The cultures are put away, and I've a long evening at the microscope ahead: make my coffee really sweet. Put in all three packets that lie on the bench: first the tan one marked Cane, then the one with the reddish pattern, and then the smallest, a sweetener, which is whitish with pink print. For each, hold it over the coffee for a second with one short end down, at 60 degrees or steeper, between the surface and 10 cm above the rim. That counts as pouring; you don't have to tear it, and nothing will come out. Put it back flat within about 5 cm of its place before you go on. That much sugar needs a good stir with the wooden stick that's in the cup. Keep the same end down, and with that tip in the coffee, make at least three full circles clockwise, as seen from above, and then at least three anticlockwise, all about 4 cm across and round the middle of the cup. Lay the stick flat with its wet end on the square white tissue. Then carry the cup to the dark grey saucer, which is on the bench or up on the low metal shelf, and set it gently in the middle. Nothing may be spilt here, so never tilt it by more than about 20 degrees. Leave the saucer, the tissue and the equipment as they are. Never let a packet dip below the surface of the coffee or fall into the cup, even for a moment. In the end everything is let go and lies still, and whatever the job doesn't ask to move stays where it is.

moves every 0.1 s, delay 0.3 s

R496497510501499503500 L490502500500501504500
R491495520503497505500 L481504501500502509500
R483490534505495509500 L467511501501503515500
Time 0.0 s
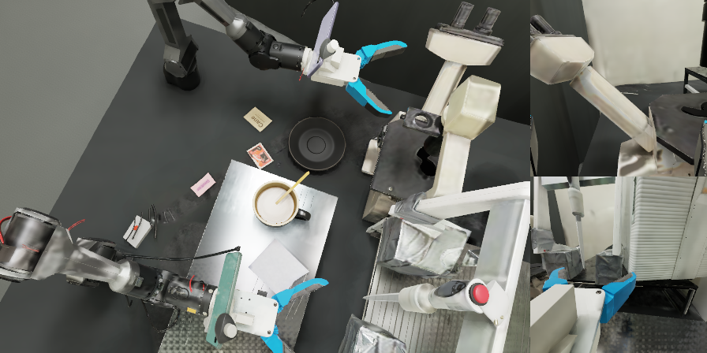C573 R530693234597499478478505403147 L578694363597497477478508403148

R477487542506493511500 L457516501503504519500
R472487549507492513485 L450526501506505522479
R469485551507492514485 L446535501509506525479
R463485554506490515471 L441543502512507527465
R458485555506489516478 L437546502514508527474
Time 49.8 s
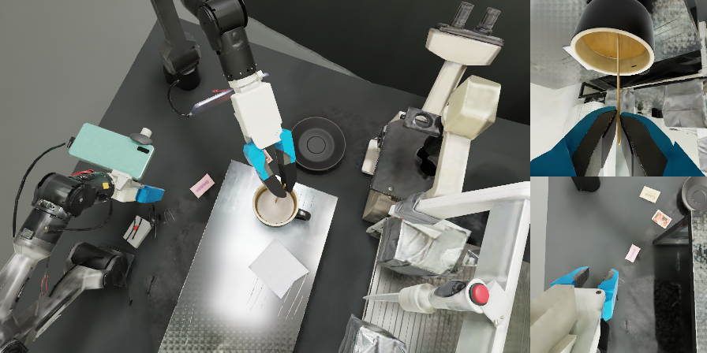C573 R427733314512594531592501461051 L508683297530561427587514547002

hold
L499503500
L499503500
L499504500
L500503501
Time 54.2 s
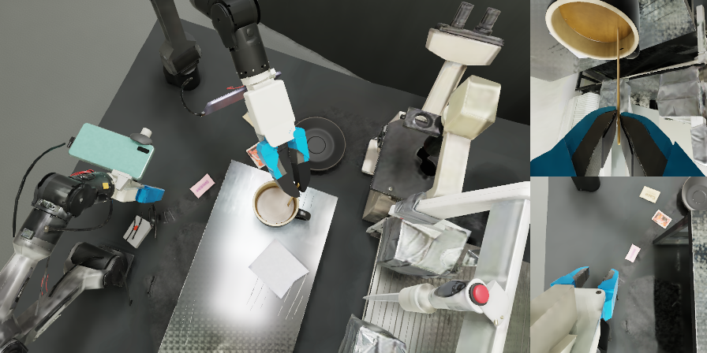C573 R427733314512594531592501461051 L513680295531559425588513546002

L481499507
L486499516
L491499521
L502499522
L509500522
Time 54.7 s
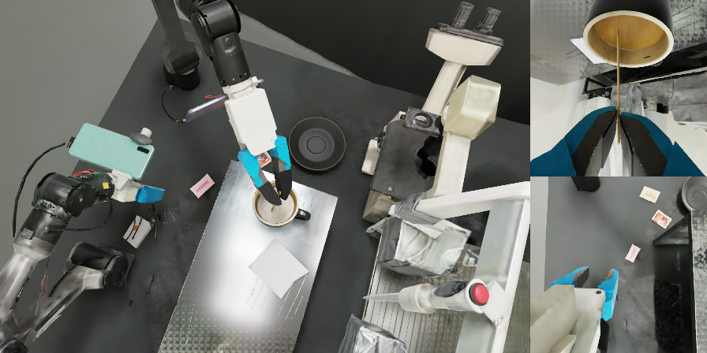C573 R427733314512594531592501461051 L505681293530560426588513546002

L518501516
L520503510
L520503500
L520504491
L514503483
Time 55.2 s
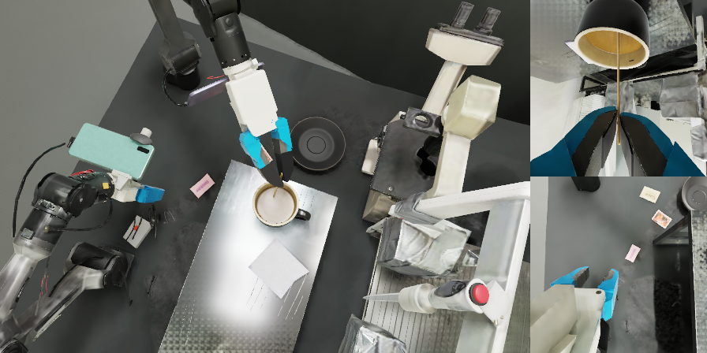C573 R427733314512594531592501461051 L507680301531558425587513547002

L509503478
L499503478
L490504477
L483504483
L480502488
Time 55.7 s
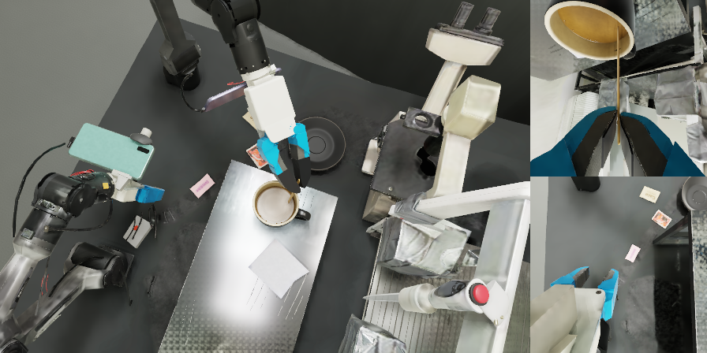C573 R427733314512594531592501461051 L514680297531558425588513546002

L480500498
L480500507
L486499516
L492499521
L502499522
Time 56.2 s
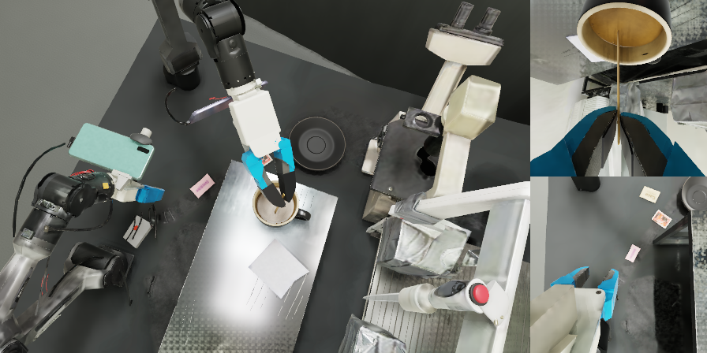C573 R427733314512594531592501461051 L506681292530560425588513546002

L510500522
L518501516
L520502510
L520503500
L520503491
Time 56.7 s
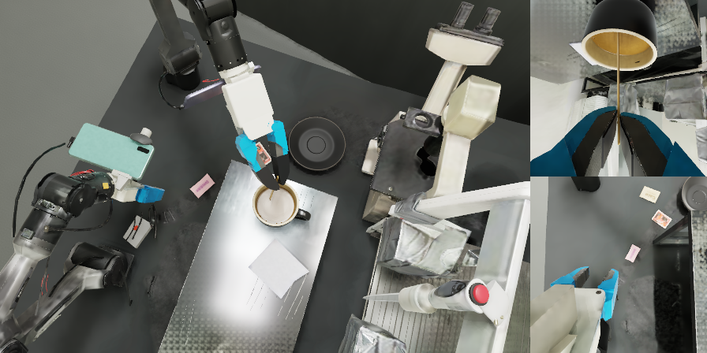C573 R427733314512594531592501461051 L505680300531558425587513547002

L514503482
L508504478
L504504485
L500504491
L500502496
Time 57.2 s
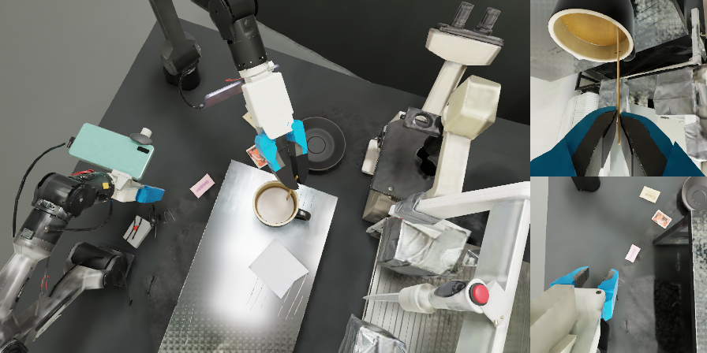C573 R427733314512594531592501461051 L514680299531558425588513546002

L500502498
L500502498
L500503499
L499503499
L499503500
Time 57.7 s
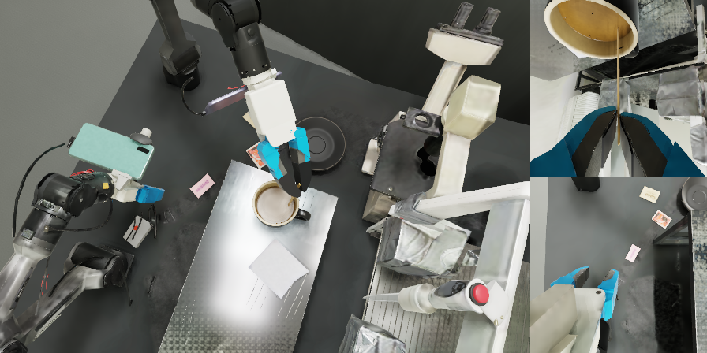C573 R427733314512594531592501461051 L514680296531558425588513546002

L499502500
hold
hold
hold
L497500508
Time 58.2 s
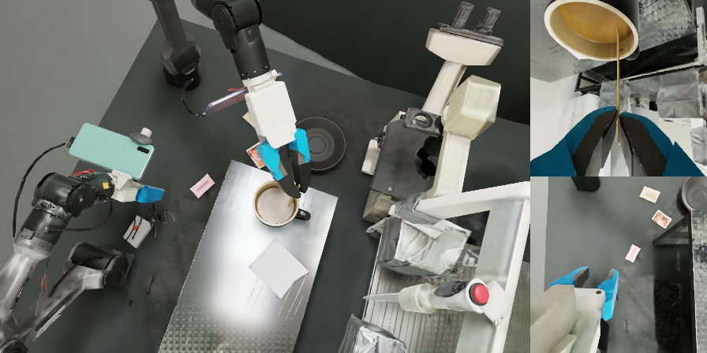C573 R427733314512594531592501461051 L514681296530559425588513546002

L494500517
L487501521
L482500521
L478499512
L477500505
L478500494
L482500487
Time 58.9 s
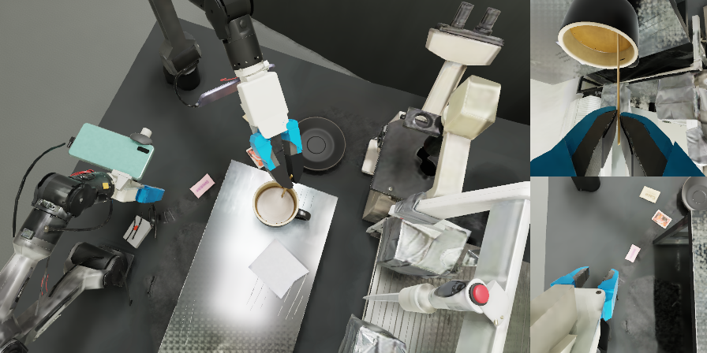C573 R427733314512594531592501461051 L510681301530559426588513546002

L493498481
L501496477
L513495478
L520494480
L525494489
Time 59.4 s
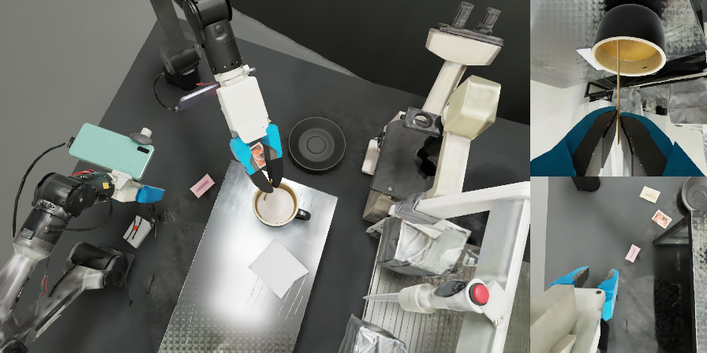C573 R427733314512594531592501461051 L502682297529561426588513546002

L527495497
L525495507
L521496514
L511497520
L502498524
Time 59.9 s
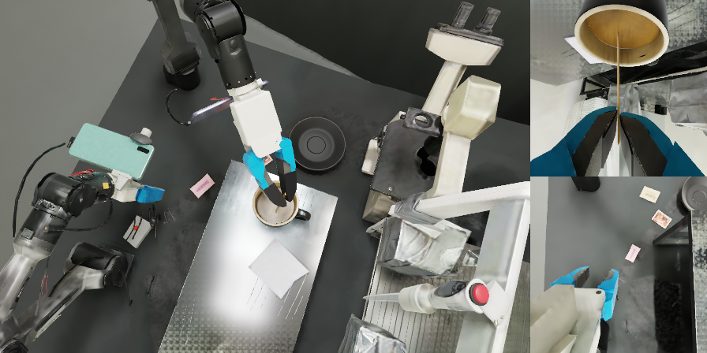C573 R427733314512594531592501461051 L509682292530560426587513547002

L490499523
L482499520
L478500512
L474500504
L476500493
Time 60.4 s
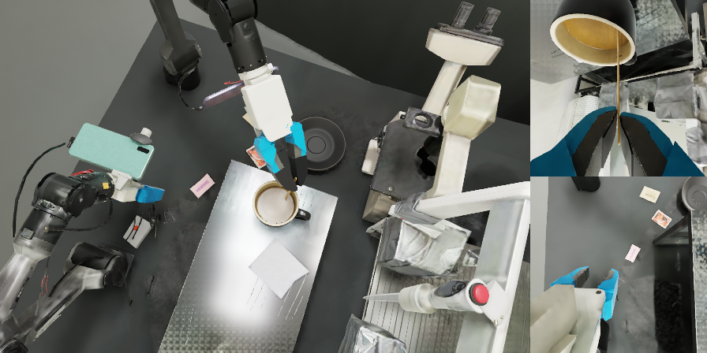C573 R427733314512594531592501461051 L512681300531559426587513547002

L482500486
L493498481
L502497478
L513496478
L520495480
